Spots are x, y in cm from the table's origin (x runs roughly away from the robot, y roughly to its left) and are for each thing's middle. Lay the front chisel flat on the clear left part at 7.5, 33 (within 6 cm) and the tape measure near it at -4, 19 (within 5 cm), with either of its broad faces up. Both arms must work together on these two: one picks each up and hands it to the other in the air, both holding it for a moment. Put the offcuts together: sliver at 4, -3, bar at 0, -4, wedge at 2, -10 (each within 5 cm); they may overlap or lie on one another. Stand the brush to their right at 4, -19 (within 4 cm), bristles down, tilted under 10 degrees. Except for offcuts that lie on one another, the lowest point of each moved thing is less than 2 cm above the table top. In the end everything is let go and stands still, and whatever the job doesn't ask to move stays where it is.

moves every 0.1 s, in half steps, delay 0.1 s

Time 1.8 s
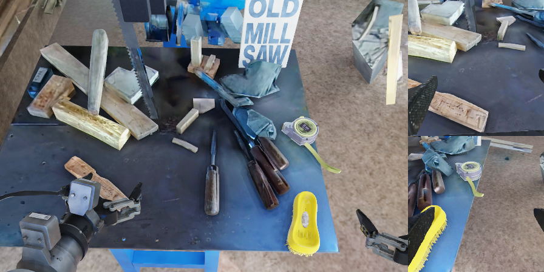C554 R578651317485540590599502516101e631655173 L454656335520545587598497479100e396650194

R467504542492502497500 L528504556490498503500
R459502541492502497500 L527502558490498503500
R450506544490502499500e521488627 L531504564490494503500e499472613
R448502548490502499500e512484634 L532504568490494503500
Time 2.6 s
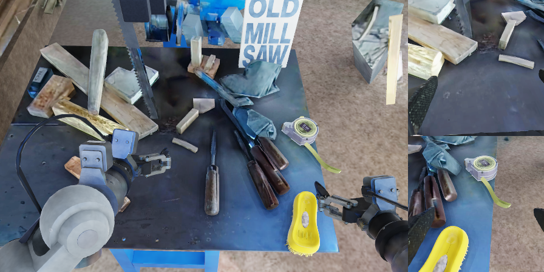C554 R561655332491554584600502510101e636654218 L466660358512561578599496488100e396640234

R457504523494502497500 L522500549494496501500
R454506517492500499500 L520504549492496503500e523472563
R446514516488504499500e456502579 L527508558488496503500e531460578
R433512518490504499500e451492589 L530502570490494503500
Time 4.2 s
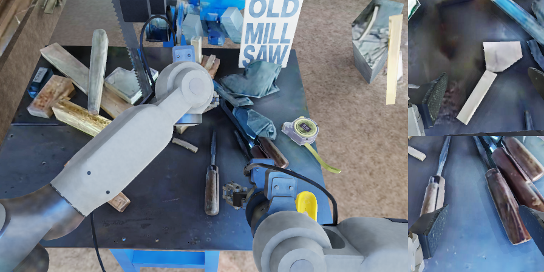C554 R519665333499574567600502499072e612613276 L490669394500581559600498502081e431619280

R466502500496502498500 L518500532494496503500
R472504501496502498489 L504500521
R468508494494504499489e458462517 L504502515e517468510
R466506496494504499492e458454517 L509502511498500500500e515460510
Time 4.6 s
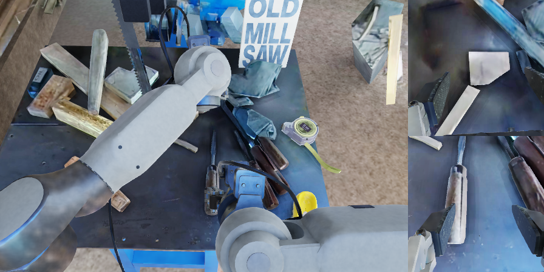C554 R510667331501578563600500497060e601604282 L495671399499584555600499504077e441613285

R480500502 L503496512
R484502502498502500500 L503496510500498502500
R488504499e479460506 L505498507e513472506
R488502499498502500500e477446503 L505496505e507464505
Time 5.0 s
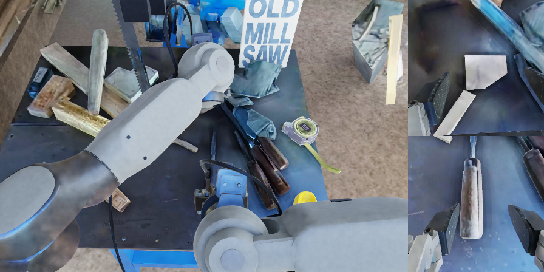C554 R504669330502580560600501496055e594598285 L497672400499585553600498505077e443608287

R489496505 L497492506
R488500503498500500500 L500496504
R488502499e480462502 L504498502
R492500501498502500500e480452500 L504498502e506472503
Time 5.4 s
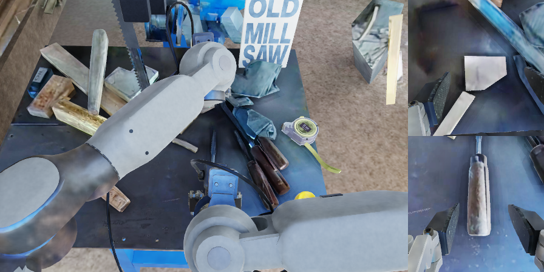C554 R502669329503580559600500496055e591592286 L496671401497584554600500505077e444604287

R499494506 L504496500e506472503
R502498504 L496492503
hold
L502506498
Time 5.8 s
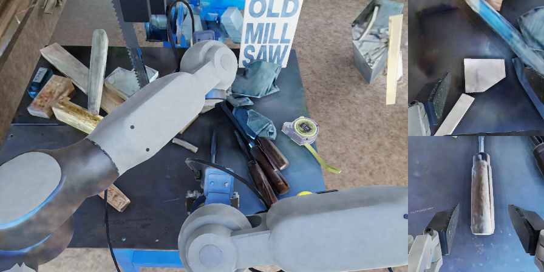C554 R501669330503581559600499495055e588587286 L497670401497584554600500505077e444601287

L502504498
hold
hold
hold
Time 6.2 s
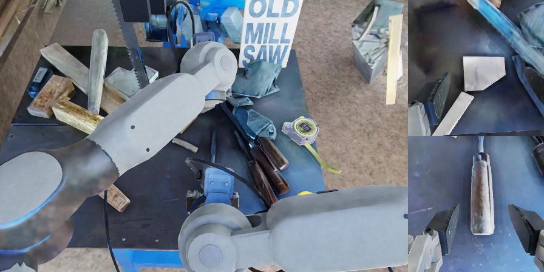C554 R501669330503581559600499495055e588587286 L497671401498584554600500505077e444601287

hold
hold
R500506502 L500506502498500500495
R500512504 L500512504498500500495
R501524508 L497524506500500500494
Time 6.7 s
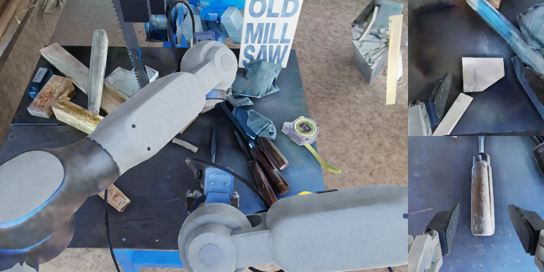C554 R501669330503581559600500495055e588587286 L497671402498584554600499505075e445601288

R501530508e494496501 L496534503
R501524506e492492501 L496532502e510490503
R503516506 L498524502e512484503
R501516506 L491512507
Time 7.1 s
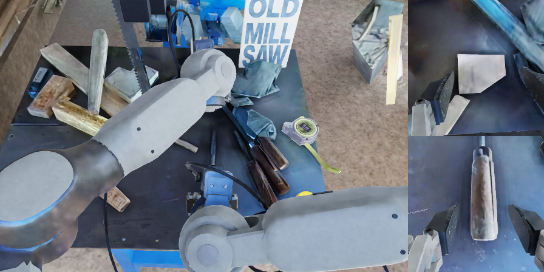C554 R501674331503581559600500495055e587587286 L498677402499584553600499504070e446602288

R502518504 L495514505
R500516504 L498516504
R500512504 L498518502
R500512504 L496516502
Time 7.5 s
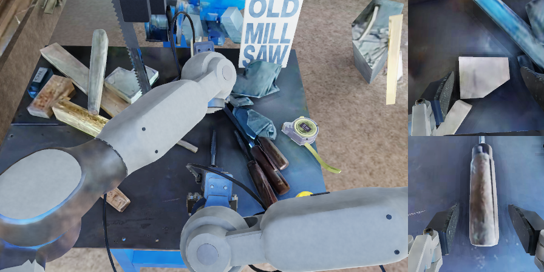C554 R501677332504581559600499495055e586588286 L497679403498584554600499504070e448601288

R500514504 L498516502e510490503
R500510502500500500460 L498512502498500500460e508488503
R500504500500500500460 L494502503500500504460
R500502500500500500460 L496498502500500502460
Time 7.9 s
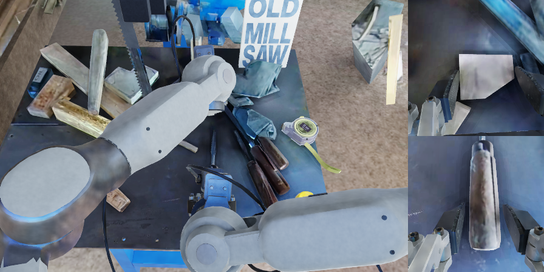C554 R501679333504581559600499495030e586589286 L497681404498584554600499505057e449600289

R500502500500500500470 L498502498500500500460
R500502500500500500470 L498502498500500500460
R500502498500500500470 L498500500500500500460
hold
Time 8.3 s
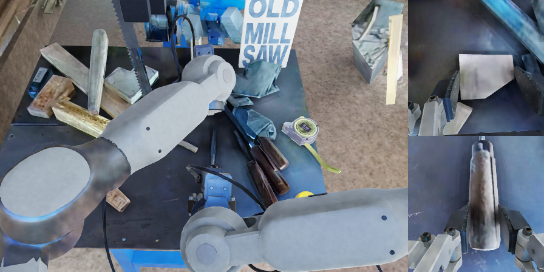C554 R501679333504580559600500495031e586589286 L497681404498584554600499504057e449600289

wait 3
R500494498
R500486498
R502470500
R504454502500498500490
R516440502502490502490
R529436497502484502490 Le504484500
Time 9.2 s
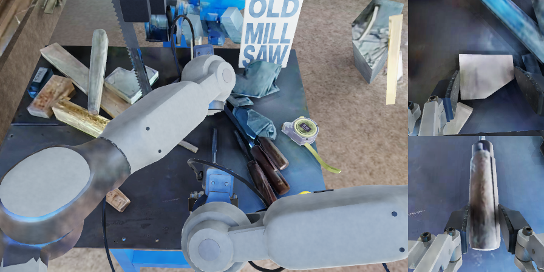C554 R503672332502581558600499498031e591586284 L497681404498584554600499505057e449600289

R543442491502478500490 Le506482501
R548450486502472500490
R542464489502480502490
R544466489502478502490 L502496498
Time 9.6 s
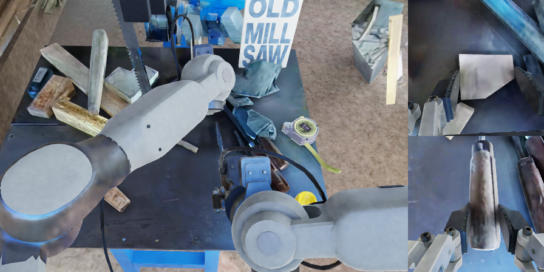C554 R511664330493581558599499513031e606581278 L497681404498584554600500504057e449598289

R552462486502472500490 L500490498
R554464490502478500490 L500484502
R550466488502476500490 L496470500
R554464484502472500490e590512422 L497456496500502500490
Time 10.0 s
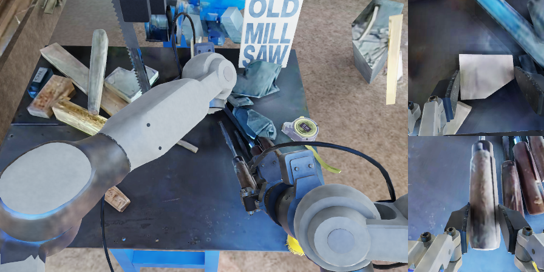C554 R521659327482581555595500531031e624579267 L497679403498585553600500504057e448597288

R560460487504474500490e585514416 L497454471500510500490e459452487
R552462488502474502490 L498462449500518500490e434448478
R543468491502480500490 L494482433500522500490
R537472496502486500490 L499496425500524500490
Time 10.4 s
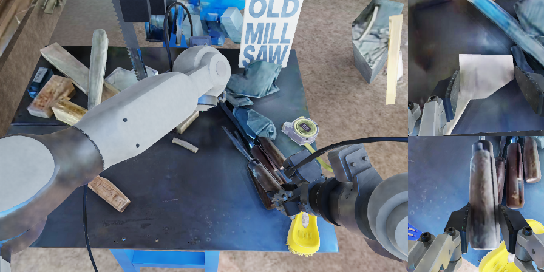C554 R532653323472581551587500549031e639581251 L496671397503584554600500496057e440590286

R529474495502486502490 L499504421498526500490
R520480502504494502490e514476467 L502504448498516500490
R516482504504496500490e505466474 L498504447498516500490e466468478
R518484500502492498490 L500504434500522500490e455462470
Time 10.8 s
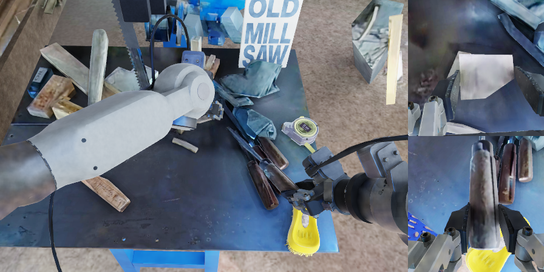C554 R537650322467581548582500557031e645580242 L497671383512584552598499479057e426586279

R522482501502492500490 L487504426500522502490
R516486504 L495506445498516502490
R514486504502496500490e501466478 L497506441498516500490
R514486500502492500490e499454474 L496504431498522500490e462470465
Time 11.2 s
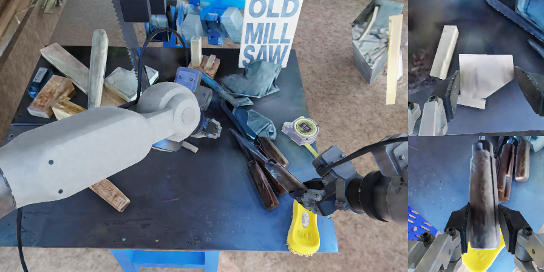C554 R540649321464581547580501560031e646578238 L496671373518584551594500467057e418581274

R524482505502494498490 L493508421496524500490e460466461
R518486504 L495506445498514500490
R509488505502498500490 L493508445498514500490
R506490503e493466487 L494506431498522500490e470474466
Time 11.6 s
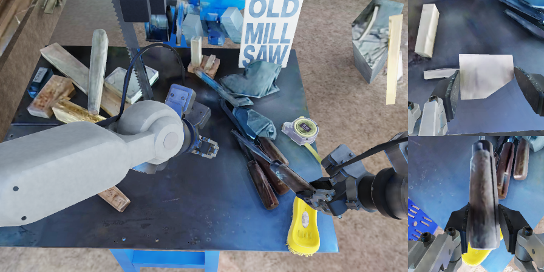C554 R542648320463581545577500564031e646572234 L496671361525584548589500454057e411577268

R507490505e492462487 L491508420498524500490e469468460
R507490507 L493506445498514502490
R503490504502498500490 L493508443496514500490
R504490502e491470489 L494506431498520500490
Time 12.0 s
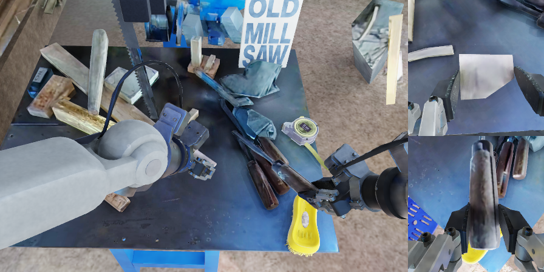C554 R543647320462581544576500565031e645567232 L496671348532584544580501440057e405573261

R505490505e488460486 L489510420496522500490e475474459
R507492505 L497508441496516500490e493466475
R505492505502498500490 L492510453498512502490
R502490504e487468490 L492516449498514500490
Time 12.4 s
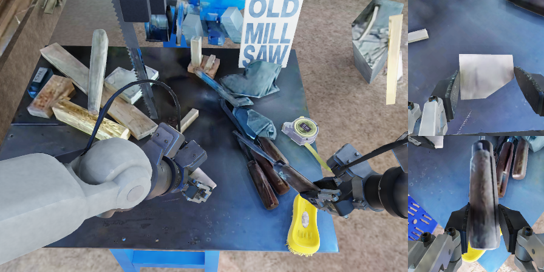C554 R544647320462581544576500565031e644563231 L495672337537584540572501431057e402571255

R503490504e481456490 L494518447496512498490
R505492505 L494514463496508500490e502476486
R504494502 L497518475e512470497
R500492502e481464494 L494524483498502500490
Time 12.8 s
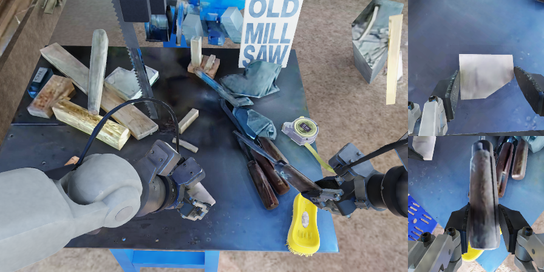C554 R545647320461581544575500566031e641558230 L495674330541584536566501425057e400569252

R500490502e475454491 L494526483
R506494503500498498490 L494522485496502500490e509488505
L495520487e513482506
R503498504e476464495 L493520493
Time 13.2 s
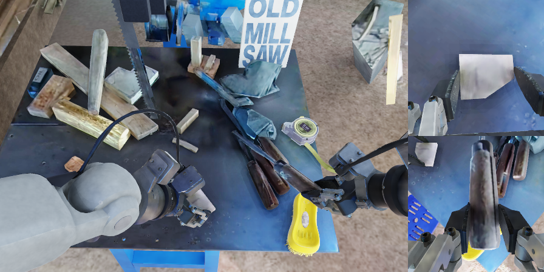C554 R545646320461581544575500567031e638552229 L495678327542584535564501423057e401567253

R502498502e471456492 L493520495
R506498503 L493520495
L494514497
Re486482496 L494508497e508490503
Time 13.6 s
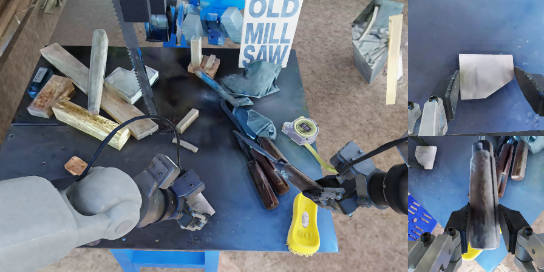C554 R545646320461581544575500567031e636549229 L495680327542584535564501423057e402567254

Re486480496 L494506497
L492506497
L494504497
L496504498
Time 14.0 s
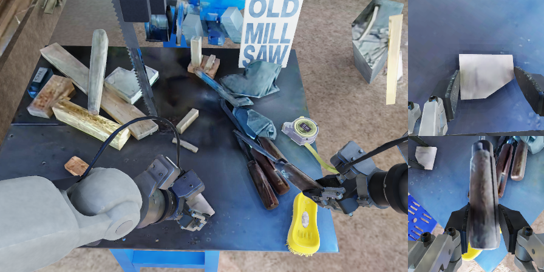C554 R545646320461581544575500567031e635547228 L495680327541584535564501423057e403566254

L496502500
hold
hold
hold
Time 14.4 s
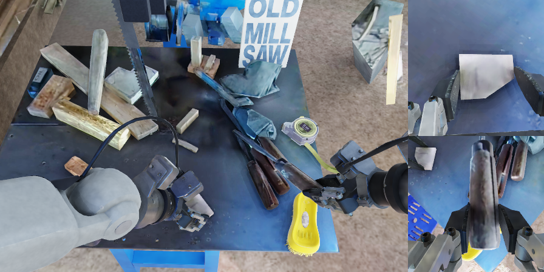C554 R545645320461581544575500567031e635547228 L494681327541584534564500423057e403566254

hold
L500500500500500500515
L500500500500500500515
L500500500500500500512
L500500500500500500505
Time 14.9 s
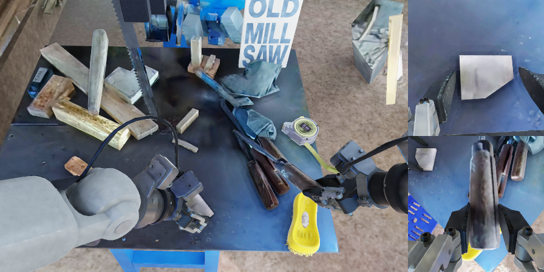C554 R545645320461581544575500567031e634547228 L494681327541584534564500423068e403566254

hold
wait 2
L500494500
L500486500
L498472500
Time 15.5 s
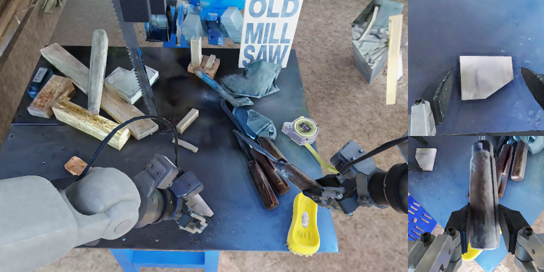C554 R545645320461581544575500567031e634546228 L494680327541584534564500423071e403565253

Re478472495 L498460498
R488500501500498500490e467466504 L492442499500510498500
R480500502500496498490 L484432498500516496500e487468458
R455500503500492500490 L467430508504518497500e486470452
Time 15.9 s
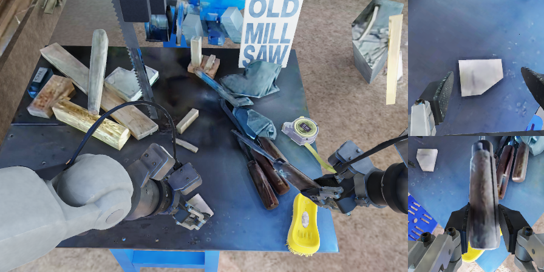C554 R544645320461581544574500567031e631543229 L494671326544584531560498420071e401562249

R437500503500488500490 L459434507504522497500
R447502502500488502490 L465450508502516496500
R445502503500488502490 L467452508502516496500
R435502506500486500490e455486543 L466450502502522496500
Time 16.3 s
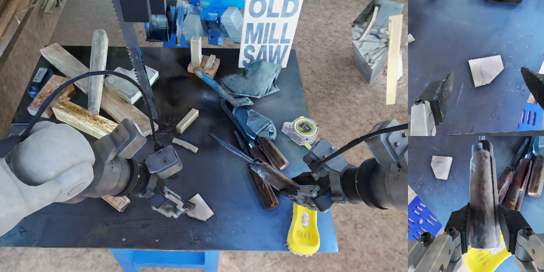C554 R532645321457581540568500573031e624540237 L487658325552582524545497411071e398559241

R425500505500484500490 L461446509503520494500
R429500506500482500490 L459442507503522494496
R429502506500480502490 L457440507503526494500e497494488
R443500507500482502490 L463448510504520497500
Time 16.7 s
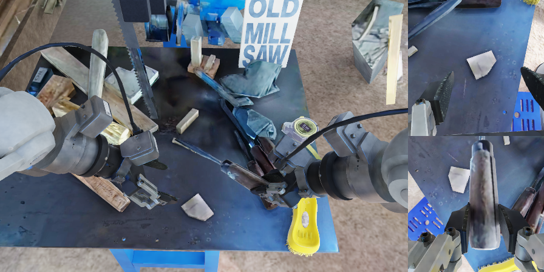C554 R519645322453581535559500580031e616539244 L481648325558580515529497404069e396558237

R449502506500480502490 L460450511504518497493
R447500506500476500490 L461442503503524494494
R453502504500478500490 L463448510502520496500
R449500506502474502490 L467458508502520496494
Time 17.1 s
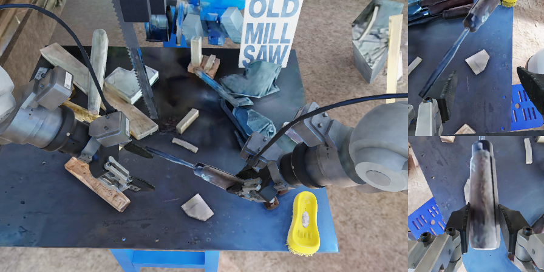C554 R508645322447581527546500589031e609540252 L474637325563577506513498401063e397557237

R441502505500466502490 L469464502502524496495e506510521
R435502506500464500490 L481488506502518498495
R434500510500464502490e457532553 L499512508502510498500
R445500507500470502490e470534547 L512538499
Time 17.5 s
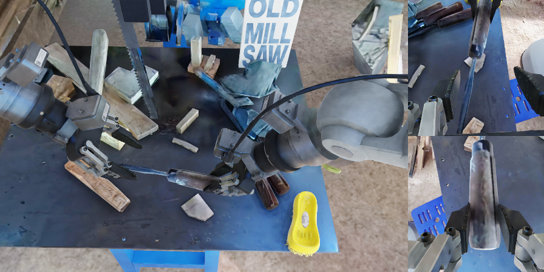C554 R495645323442581511519501598031e601543261 L470632325565576498497499400057e398558240

R459500509500480502490 L518546498
R467500504500484502490 L521542494
R482500502500490500490 L511526493
R488502501 L509522495
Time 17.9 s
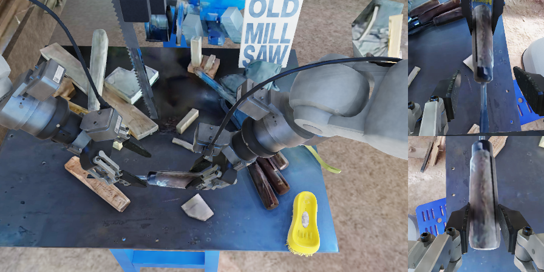C554 R489645324440580505509501600031e597548266 L472639325565576498497499400056e398560243

R490502497500494500490e503516510 L510524499
R491502495500494500490e507520513 L508524497
R490502497498496502490 L508520497
R490500497 L506518497
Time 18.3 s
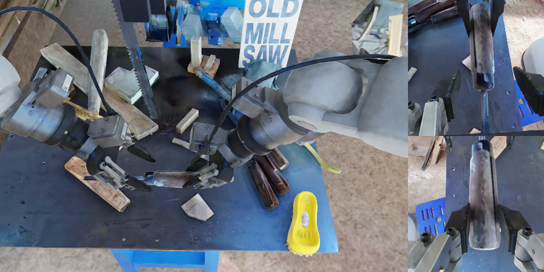C554 R488645324440580504507501600031e597550268 L474642325565576498497499400056e399560244

R492502497500496500490 L504514497
R495502495 L504514498
R497504494e505510505 L506516499
R497504494e507512505 L506516497
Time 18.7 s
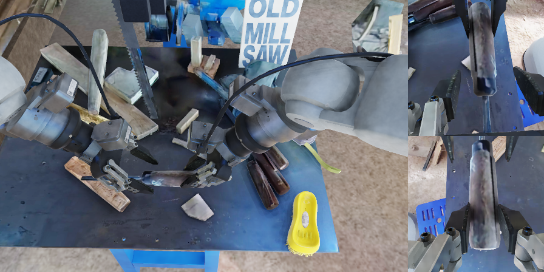C554 R487645325440580503505500600031e596551269 L475644325565576498497499400056e399561244

R497502496 L504510497
R498502496 L502506498
L500506500
L500504500
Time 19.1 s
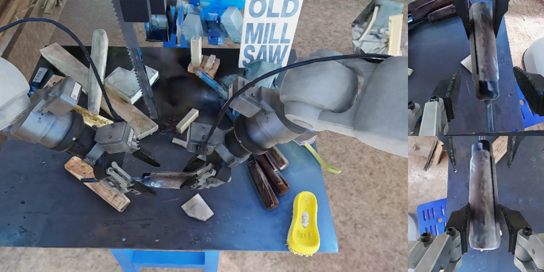C554 R487645324440580502505501600031e597552269 L476646325565576497497499400056e399561245

hold
hold
hold
hold
L500500500500500500460
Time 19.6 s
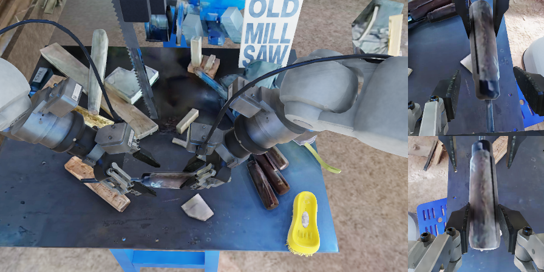C554 R487645324440580502505501600031e597552269 L476646325565576497497499400056e399561245

L500500500500500500460
L500500500500500500460
L500500498498500500472
L500500498498500500472
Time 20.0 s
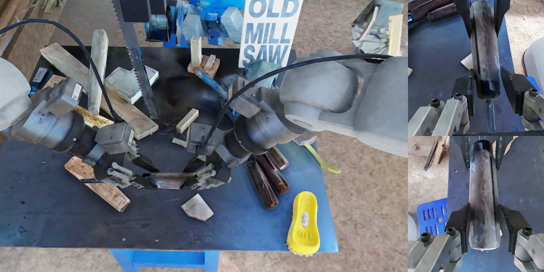C554 R487645324440580502505501600031e597552269 L476646325565576497497499400029e399561245

L500500498500500500472
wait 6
R500500502500500500524
R500500502500500500524
R500500502500500500521
R500502498500500500506
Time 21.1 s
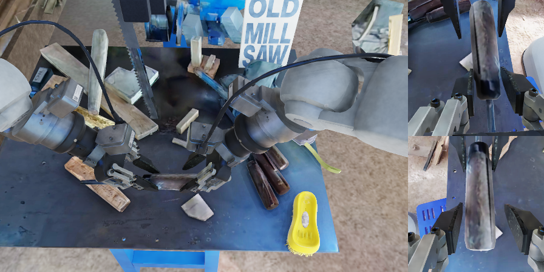C554 R487645324440580502505501600050e597552269 L476646324565576497497499400029e399561245

R500502496
R498500496
hold
R504492500 L492500503
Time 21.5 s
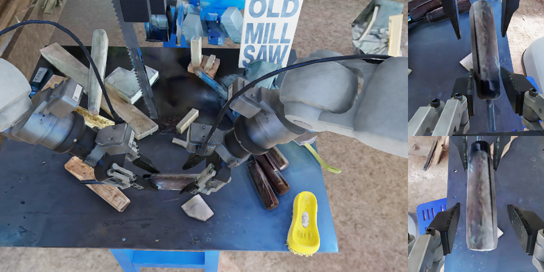C554 R487646324440580502505500600053e597552269 L476646324565576497497499400029e399561245

R506484499 L486500502
R516470504 L469502504
R524460503 L457502505500498500490
R538470519500508500500 L442508515500488500490
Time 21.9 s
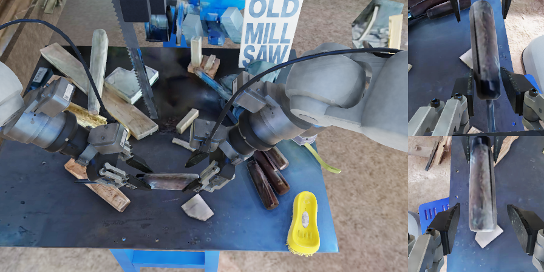C554 R489640324440580502504501600053e600550267 L470646325565576497497499400029e397562243

R551486530500514498500 L435512520500482500490
R540498523500510498500 L452510516500488500490
R537508525500512500500 L458510517500486500490
R548518534500518500500 L451516522500480500490e478526479
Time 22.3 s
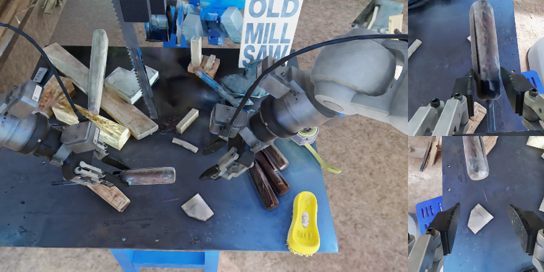C554 R496639328440580506512501599053e604549265 L461648328565576503506499400029e394565240

R560526539500522498500 L440520527500474500490e473530473
R536518520500512498500 L468510516500484498490
R534518518498510500500 L470510517500486500490
R547522532498516500500 L457516523500480500490
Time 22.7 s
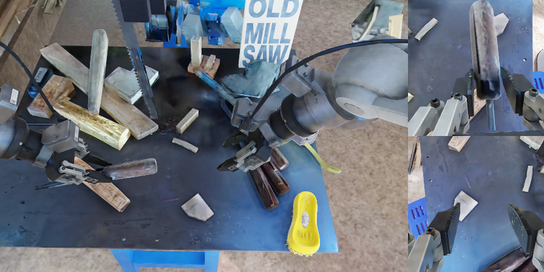C554 R506642335442580514523500597053e609551263 L451651332564576513521499402029e390569236

R559530541498522498500 L443520525500476500490
R539520527500514498500 L462514518500482500490
R539520525500512500500 L463510520502482500490
R548524534500518500500 L455512523502480498490
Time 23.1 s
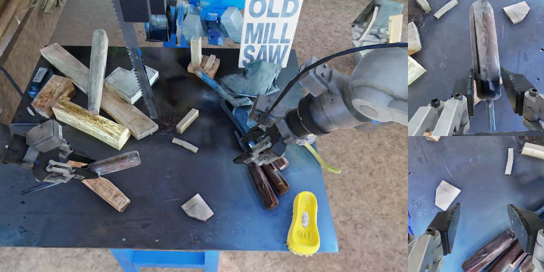C554 R514646341444581520533500594053e612553262 L442654336562576521533499406029e388571233

R559530541498522500500e513506495 L445518524500476498490e484530482
R539520525498514500500e500498498 L462516518498482500490e487524488
R543518529500514498506 L466514518500484500490
R548518538502516498506 L455514525502480500490
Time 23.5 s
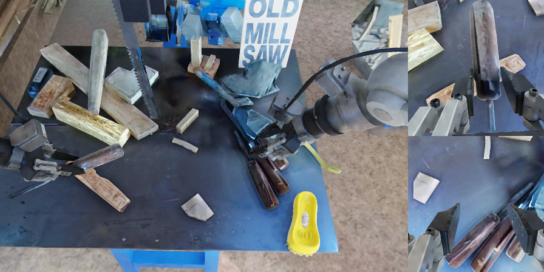C554 R524651348447581525544501590054e614554262 L433657340558576530546499411029e386575230

R559526543500520498500 L442520527500474500490
R541522527498514500500 L462516518498482500490
R541520525498514500508 L464514516500484500490
R550522534500518500508 L453518523500478500490
